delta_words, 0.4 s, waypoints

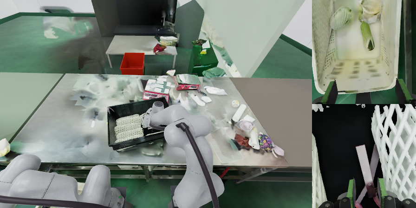R 1 1042 651, -10 99 5, -17 -7 98, 37. L -779 1264 108, -15 99 2, 8 0 100, 88. Camera 1099, 2 74 67, 100 -2 0

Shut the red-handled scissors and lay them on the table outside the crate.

R left 1 down 31 away 5 tipaway 1 close 1 L right 0
